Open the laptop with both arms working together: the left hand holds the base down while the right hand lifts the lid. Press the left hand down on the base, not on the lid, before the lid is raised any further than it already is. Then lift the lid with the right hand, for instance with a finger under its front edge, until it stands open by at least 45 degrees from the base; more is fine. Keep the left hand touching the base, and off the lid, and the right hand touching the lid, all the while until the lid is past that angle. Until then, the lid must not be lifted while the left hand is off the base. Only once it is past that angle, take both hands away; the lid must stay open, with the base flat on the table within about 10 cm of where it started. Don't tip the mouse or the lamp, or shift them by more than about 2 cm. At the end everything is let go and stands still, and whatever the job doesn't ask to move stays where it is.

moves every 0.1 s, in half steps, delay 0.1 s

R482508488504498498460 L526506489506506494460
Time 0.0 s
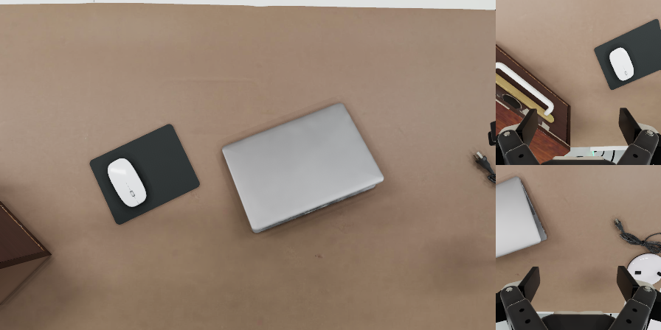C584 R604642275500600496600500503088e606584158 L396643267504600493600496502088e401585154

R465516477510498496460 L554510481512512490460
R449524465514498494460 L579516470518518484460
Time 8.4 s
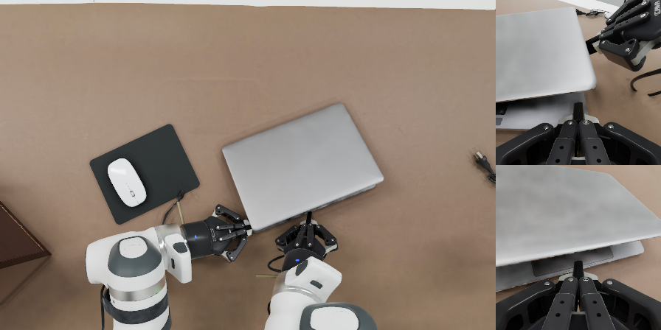C584 R537709245525569568593463504000e573589131 L510715238592535518527479406000e424592167

R492490510 L502540498
R492488510 L502540496
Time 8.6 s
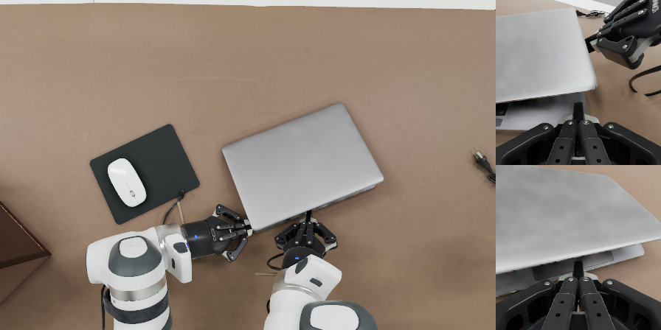C584 R537708246524569568593464503000e574589131 L510715239592535518527479406000e424592167

R494484508494498498500 L500540496498500506500
R498480508492498496500 L500540496498500506500
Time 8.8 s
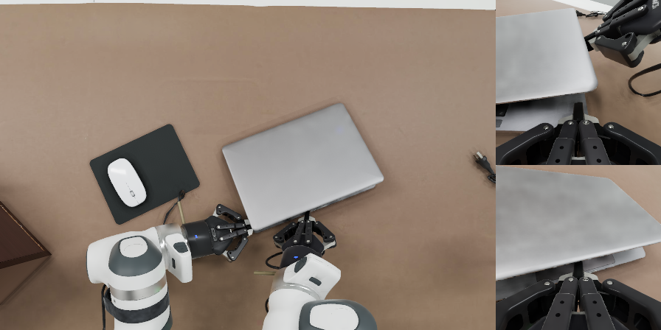C584 R536707247524569569593464503000e574588132 L510715239592535518527480406000e425592167

R500474508490498494500 L498540494496502506500
R500466508490500494500 L498540494496502506500
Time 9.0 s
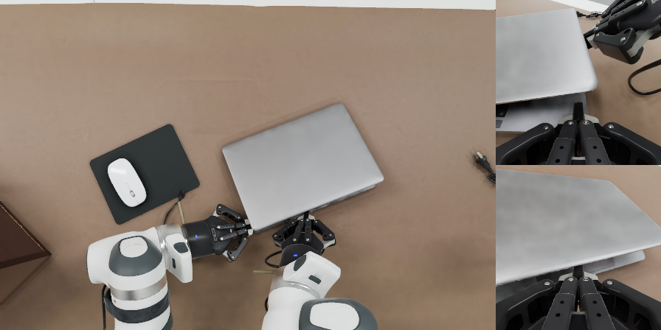C584 R536706247524569568593464504000e575588133 L510715239592535519527480406000e425593167

R496454514490500494500 L498540494496502506500
R494446518490500494500 L498540494496502506500
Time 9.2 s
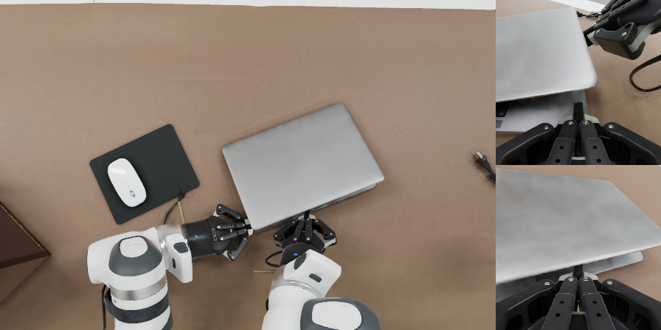C584 R536704248524570567593463506000e578587134 L510715239592534519527480406000e425593168

R491438524488500494500 L498540494496502506500
R489432530488502494500 L498540494496502506500
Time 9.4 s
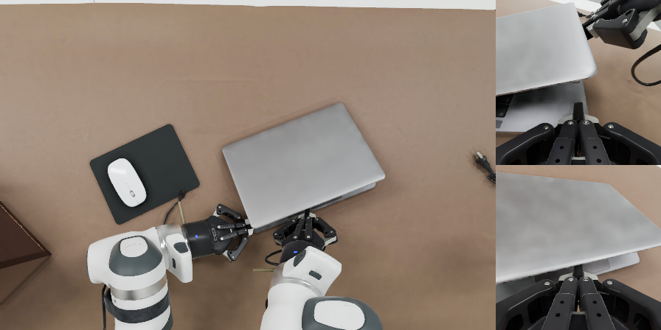C584 R535701249525572565592462507000e580586135 L510715239592534519527480406000e425593168

R487426538486502494500 L498540494496502506500
R483422544486500494500 L498540494496502506500
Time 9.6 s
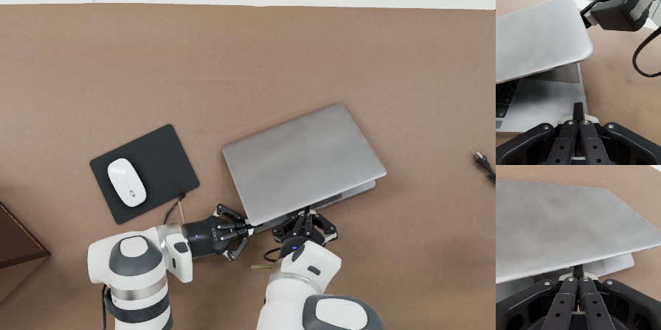C584 R535697251526572564592461506000e582585136 L510715239592534519527480406000e425593168

R479422549484500494500 L498540494496502506500
R477426551482500496500 L496540494496502506500
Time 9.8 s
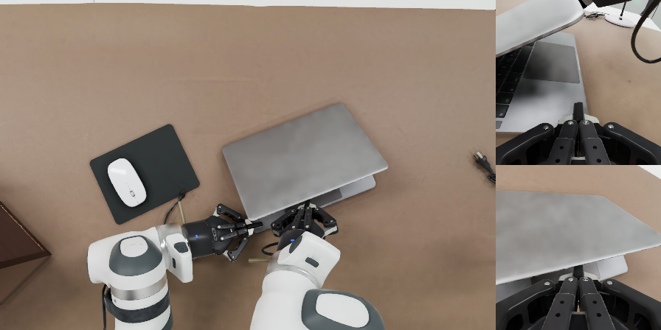C584 R534693254528573563591460507000e583585137 L510715239592534519527480406000e425593168

R475436549480500497500 L496540494496502508500
R475444549480498499500 L496540494496502508500
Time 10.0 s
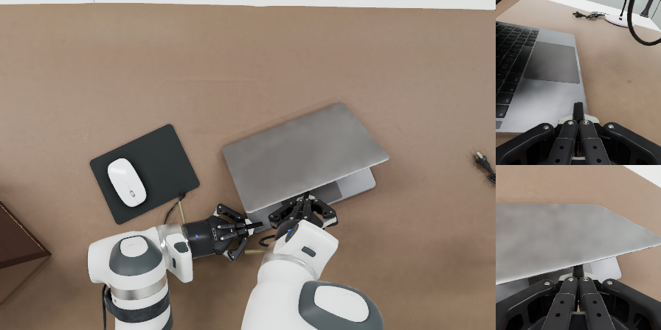C584 R533687257529573561590458507000e585584141 L510715239592534519527480406000e425593168

R475454547480498499500 L496540494496502508500
R475460545482496498500 L496540494496502508500
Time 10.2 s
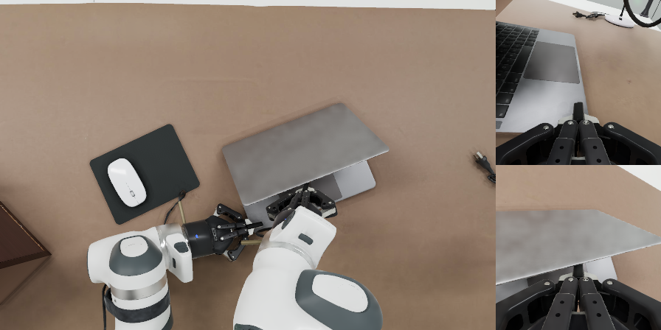C584 R532682261531576558590457508000e589584148 L510715239592534519527480406000e425593168

R479474535486496500500 L496540494496502508500
R479480531486494500500 L496540494502504508500
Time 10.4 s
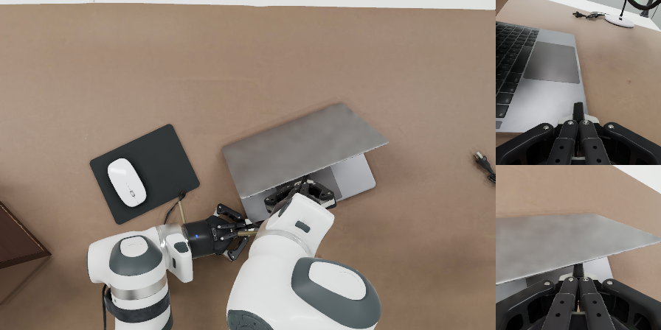C584 R531680264532576556590457508000e592584153 L510715239592534519527480406000e425593168

R481484524486494498500 L496540494506506510500
R479484521488492496500 L496540494508506510500
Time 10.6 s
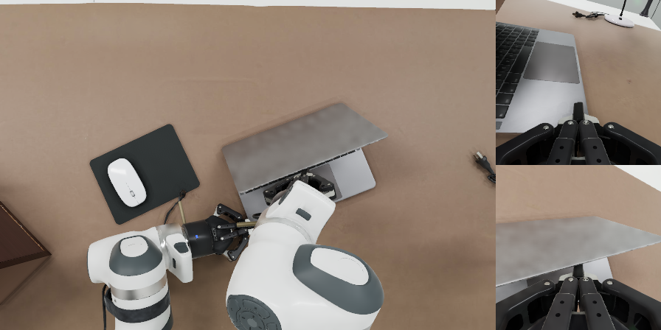C584 R530679266531578554590458508000e596585159 L510715239592534519526481405000e425593168

R478484517490492496500 L496540494508506510500
R478486517492492496500 L496538494512508510500
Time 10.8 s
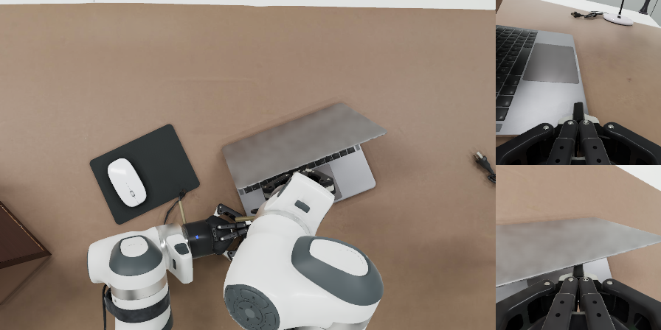C584 R530678268531579553590458509000e598586163 L510715239592534519525484405000e425593168

R480488514492492496500 L496536494516508512500
R480488514492492496500 L496534494518510512500
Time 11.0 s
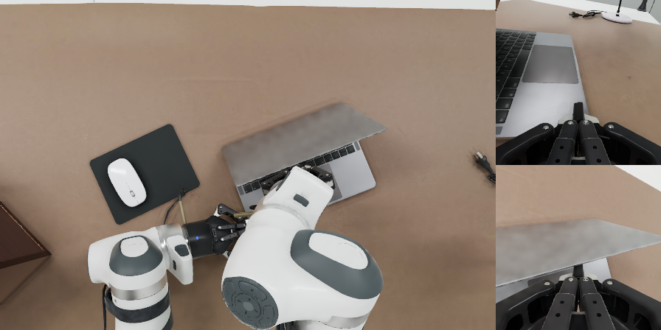C584 R529677269531579552590458509000e599586165 L510715239592534519524488404000e425593168

R480488514492492496500 L496532494520510511500
R482490512494492496500 L496532496514508512500
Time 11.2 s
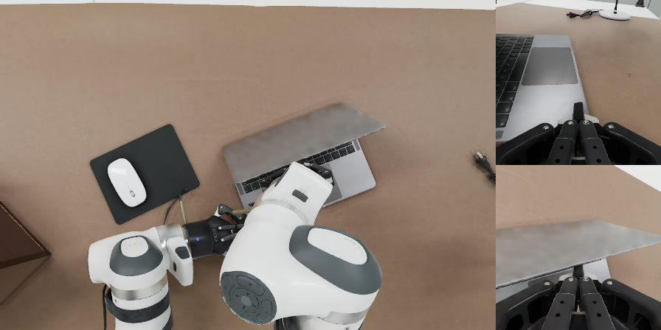C584 R529676270531580551590458510000e599587167 L511715239592534519522494403000e425593168

R482494508494492496500 L494532496508506510500
R484496502496492496500 L494532496502502508500
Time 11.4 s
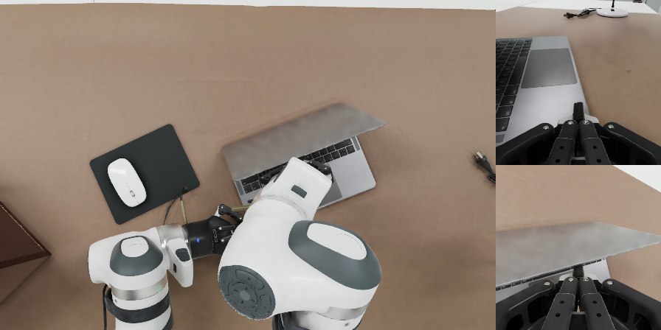C584 R529676271531580551590458510000e599588168 L511715239592534518520499402000e425593168

R486498500496492496500 L494530496500502508500
R486498498496492496500 L494530496498502508500
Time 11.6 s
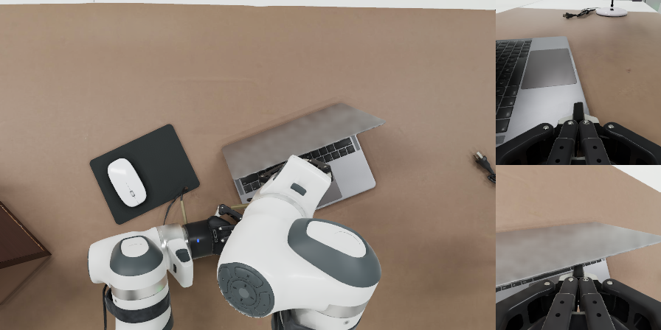C584 R528675272531580551590458510000e600588169 L511715239592534518520500402000e425593168

R486498498496492496500 L494530496498502508500
R486498498496494498500 L494532496498502508500
